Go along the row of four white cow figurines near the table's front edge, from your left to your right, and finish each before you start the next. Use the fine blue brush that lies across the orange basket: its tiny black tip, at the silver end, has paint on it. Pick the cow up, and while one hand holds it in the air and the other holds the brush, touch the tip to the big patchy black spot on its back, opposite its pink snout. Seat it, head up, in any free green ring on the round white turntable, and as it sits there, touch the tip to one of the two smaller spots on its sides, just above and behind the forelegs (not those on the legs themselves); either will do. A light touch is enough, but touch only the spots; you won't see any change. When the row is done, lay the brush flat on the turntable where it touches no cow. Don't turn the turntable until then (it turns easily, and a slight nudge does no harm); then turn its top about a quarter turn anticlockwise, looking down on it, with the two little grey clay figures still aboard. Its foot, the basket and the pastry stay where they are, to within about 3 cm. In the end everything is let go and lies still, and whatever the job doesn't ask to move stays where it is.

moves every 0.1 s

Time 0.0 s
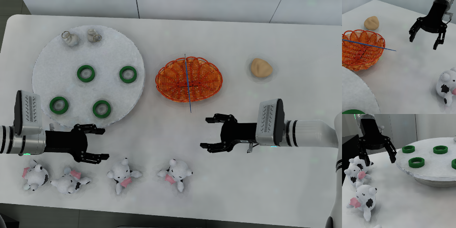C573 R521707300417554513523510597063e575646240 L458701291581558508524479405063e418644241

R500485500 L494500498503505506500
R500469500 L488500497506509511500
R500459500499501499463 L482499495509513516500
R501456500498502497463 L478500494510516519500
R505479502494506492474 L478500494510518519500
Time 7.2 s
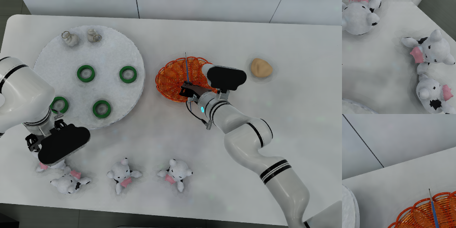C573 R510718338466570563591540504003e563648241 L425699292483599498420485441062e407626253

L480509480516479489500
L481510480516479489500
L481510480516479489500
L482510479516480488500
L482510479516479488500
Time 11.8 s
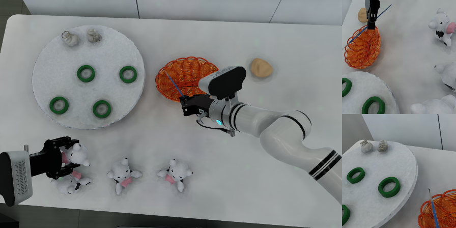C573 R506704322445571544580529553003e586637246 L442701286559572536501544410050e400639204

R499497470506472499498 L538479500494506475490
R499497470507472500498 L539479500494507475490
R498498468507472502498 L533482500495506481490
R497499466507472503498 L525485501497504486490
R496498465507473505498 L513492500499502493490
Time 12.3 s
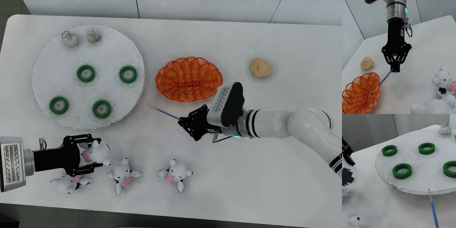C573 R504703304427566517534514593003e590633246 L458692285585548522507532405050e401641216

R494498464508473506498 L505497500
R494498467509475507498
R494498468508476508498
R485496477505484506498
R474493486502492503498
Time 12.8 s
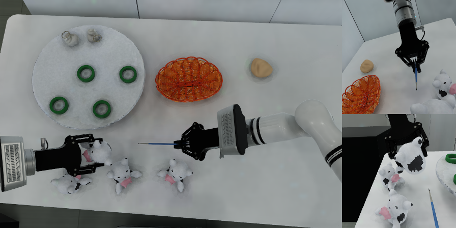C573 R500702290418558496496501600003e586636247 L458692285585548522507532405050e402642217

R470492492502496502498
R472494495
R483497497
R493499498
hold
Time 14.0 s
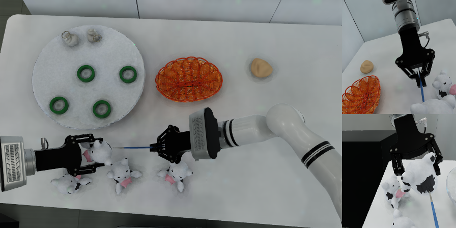C573 R486701288418557495494500600003e580638249 L459692285585548522507532405050e402642217

R488497498
R492497499
R496498499
R497498498
R497498498
R497498498
R497498498
R497498499
R498498499
R498498499
R498498499
R498498499
R498498499
R498498499
R497498499
R496497499
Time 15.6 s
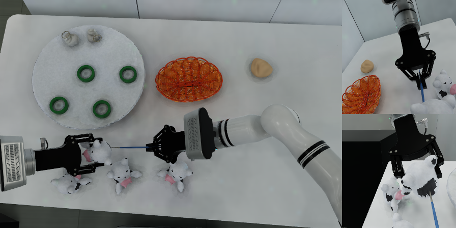C573 R485701288418557496494499600003e579638249 L458692285585548522507532405050e402642217

R496497499
R496497498
R496497498
R496497498
R497497498
R497497498
R497497498
R497497498
R497497498
R497497498
R497497498
R497497498
R497497499
R510500501
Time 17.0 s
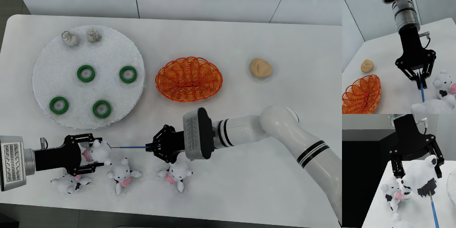C573 R484701288418558496494499600003e579638249 L458692285585548522507532405050e402642217

R523503503
R523507514499508498498 L495500514498494498490
R518512527499515495498 L490498528496487497490
R500510538499520493498 L485496544494480495490
R489510546499525491498 L483496553493477494490
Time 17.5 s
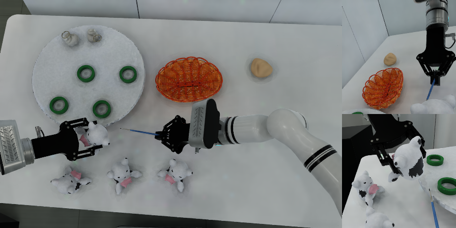C573 R489704299422562511517504598003e581638248 L455690298582545536528523407050e403642219

R480506549501525492498 L481496557492475493490
R480506548502524492498 L481496557492475493490
R484504539503518493498 L480497557492475494490
R487501529503512495498 L481496557493475494490
R496502516501506496498 L482496556493476494490
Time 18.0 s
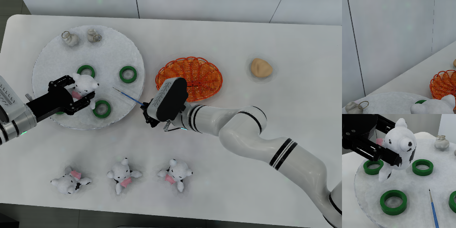C573 R481706317437569535550502587003e572637254 L447689324566544561566505425050e407644223

R501501506 L482496554493477494490
R504502503 L486506541496483497490
R504502503 L491517527498489499490
R504501503 L496524512498494499490
R505501504 L499522505
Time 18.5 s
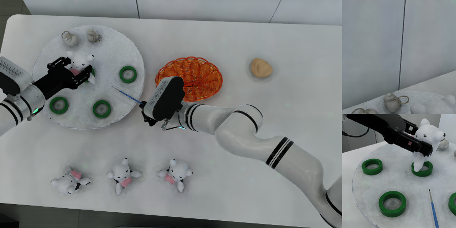C573 R480706318438570536550500587003e571637255 L442695342551545573584494445050e412646231

R504501503 L500513501
R503501502 L499504501
L498499501
L498500500
L498500500
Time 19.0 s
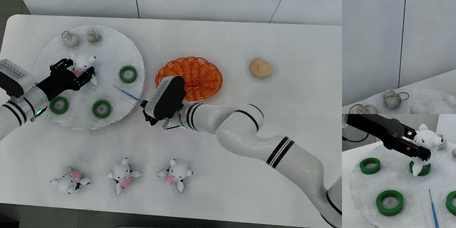C573 R481706318438570536550500586003e571637255 L442697342551545573584494445050e414646232

L497501500
L498501500
L498501500
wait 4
L499503500
L499506500
L501506500
L503506501
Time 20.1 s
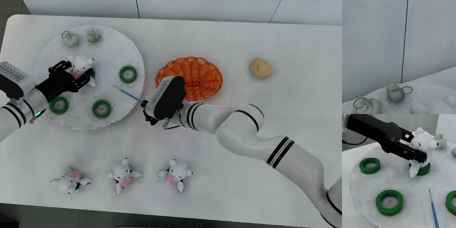C573 R481706319439570536550500586003e571637255 L441700342550546574584495446050e414646232

L503503501500501499514
L503501500499501499514
L502500499500501500512
L501500500
hold
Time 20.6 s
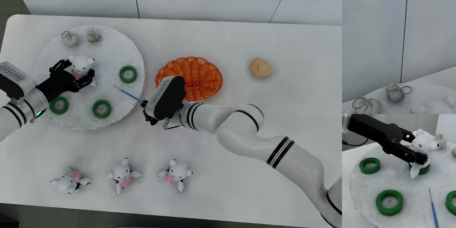C573 R481706319439570536550500586003e570637255 L441700343551545573584494445062e414646233

L502501500
L502500500
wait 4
R491499505 L493493488
R482499509 L485486476
R476496509501499501498 L479491470499501504500
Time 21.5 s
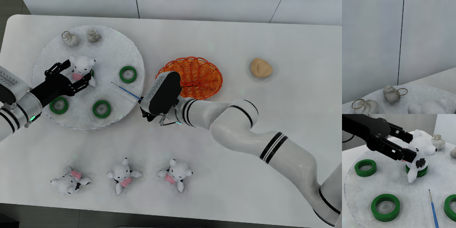C573 R478706322439571536551500586003e567636257 L439696337552545573583495444062e412646228

R476496507 L481495471499503506500
R480497507 L486499469499508513500
R480497506 L487504465499512519500
R487498503 L487506460500517524500
R493498500e498493506 L485507455500520526500
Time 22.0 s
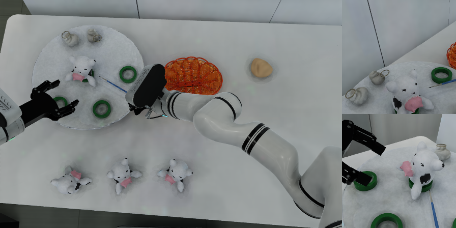C573 R471706325439570537551499586003e559634260 L434695322552557564570515430062e404643218

R497499499e502493506 L485507453499522526500
R499498502 L485506453499523525500
L487504462499519519500
L488504470499515514500
L490504470499517514500
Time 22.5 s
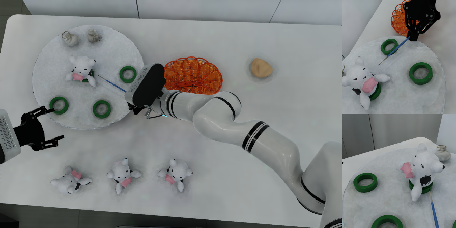C573 R471705325438570537551499586003e560632262 L428697301547576545527536411062e395635211

L490504465498520516500
L488504460498524517500
Re502494505 L486504456498527517500e489485494
Re503493505 L486504454497528516500
R501499502 L487504454497529515500
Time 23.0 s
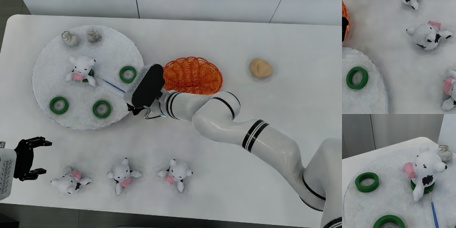C573 R470705325438570536550499586003e560631263 L423699280540589523472535411062e389628209

L488504461497525512500
L489503467497520510500
L493501483498511506500
L496501494499503502500
L498500500
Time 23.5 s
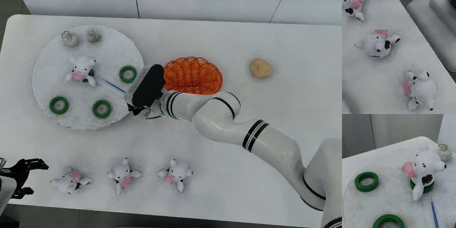C573 R471706325438570536550499586003e560631263 L420700270533594512448529420062e386623208

hold
hold
hold
R495500503
R489499506
R486498505
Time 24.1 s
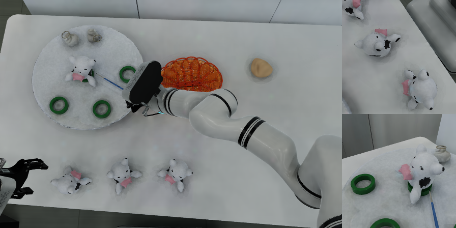C573 R469705327439570537551499586003e557630264 L420700270533594512448529420062e386623208

R487498503
R489500502
R489499503
R492499501
R496499499
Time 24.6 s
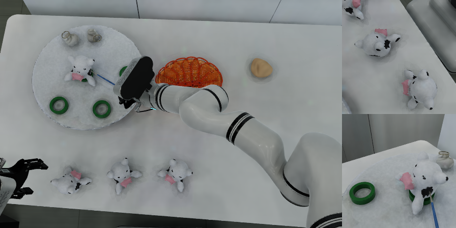C573 R465705329439570537551499586003e552629264 L420700270533594512448529420062e386623208

R499500498
hold
hold
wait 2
R512502492 L508508498
R524502486 L516516495
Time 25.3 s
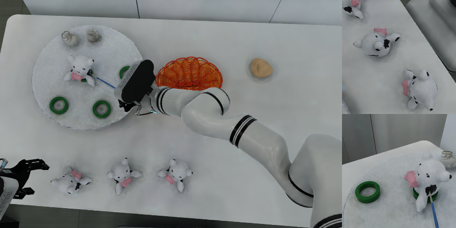C573 R466705326438569536550500587003e556630263 L421702269533594512448528420062e387624208

R538502476498502502498 L521520494
R543501466496505505498 L520520496
R543502458494506507498 L517518498
R540501455493508508498 L515517498
R536500455492508509498 L511516500
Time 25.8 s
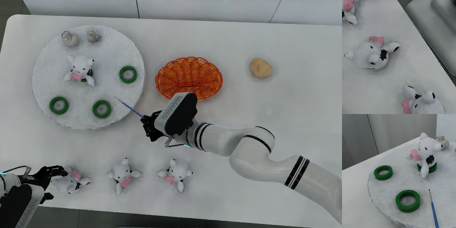C573 R483703305432564536556515581003e581637248 L429711267533594512448528420062e391631206

R534501455492508509498 L509515501
R527501467494507506498e528508456 L507513502
R519501476496505504498 L508512503
R510499489498502502498 L505507502500500501460
R504501497 L503502502500500500460
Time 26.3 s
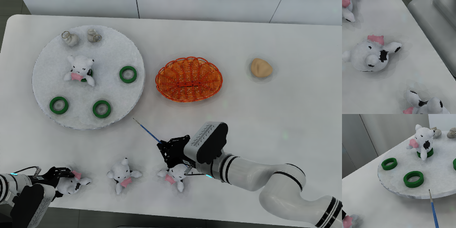C573 R492704292430561536561526575003e592640232 L432716268533594512448529419051e394634207

L501501499500501500460
L501501499500501500460
L501501499500500500460
hold
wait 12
R499499489499502503498 L501487500
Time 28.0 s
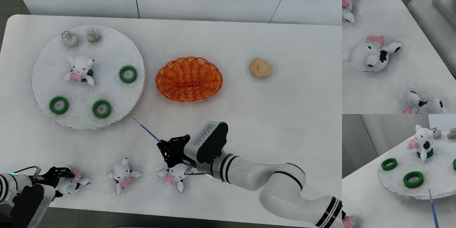C573 R492703291429561537561526575003e592640231 L432716268533594512448529419051e394634207

R497497479497503505498 L502472500
R496498470495504506498 L509465513499491500490
R496497469494505507498 L517466524498483501490
R496498465493506507498 L528470538499477501490
R496497465494507507498e497506454 L534476545499473500490
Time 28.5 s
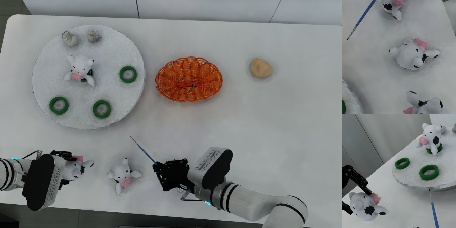C573 R489702276425555537563539568003e592644216 L439701278527595517476524406051e395634218

R492496477495505506498 L538477548500472500490
R490496490497504505498 L539477548500471500490
R488495501498503503498e487508491 L539477547500472500490
R488497502498502502498 L539477545499473500490
R488496509 L531482534499481500490e540499545
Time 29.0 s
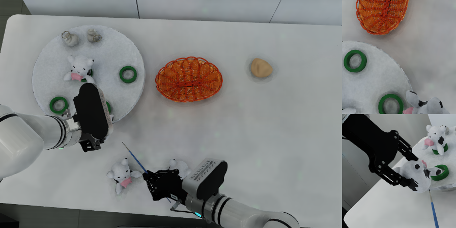C573 R484700273424552539563545563003e587647208 L455692297515596525526520406051e410638244

R488498512 L524486524500488499490e530497530
R492498509 L512493510500493499490
R497499503 L506496504
hold
L502499501
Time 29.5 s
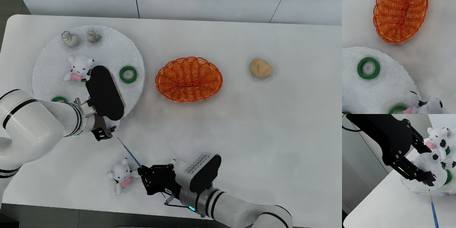C573 R481699276424552539563546563003e583649211 L461689303513596527536520409051e418638251

L502499501
L501499501
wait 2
R496500505
R491499509
R489497510
R490497508
R492498508
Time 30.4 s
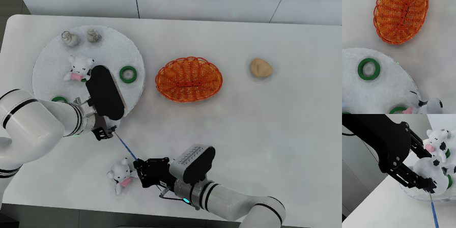C573 R478699280424552539563546562003e580650214 L461689303513595527537520409051e418638251

R491497507
R494498504
R497498501e502499507
R499498501e504498505
R500498502
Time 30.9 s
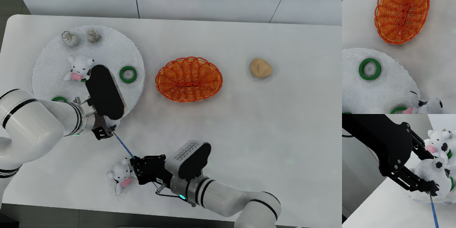C573 R476699281424553538563546562003e580650216 L461689304513595527537521409051e418637251

R500498501
R500498501
R500498501
R499498501
R499498501
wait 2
R508501492
R517503482
R520508484503496496498 L488498505501506501490
R516510491505492492498 L477496510502511501490
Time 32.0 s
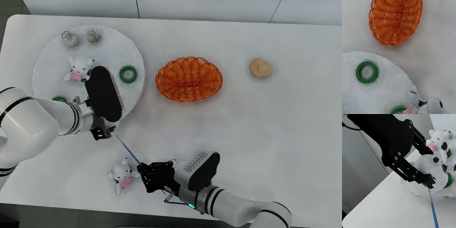C573 R481699277424552539562542566003e584648216 L459688304515595526529521407051e415636250

R503504513511487487498 L459495515503514500490
R494502528515482483498 L450495518503519500490
R487498539517480481498 L443494520503519501490
R486499540517479480498 L445493520504519501490
R486498541518478480498 L448493519504519500490
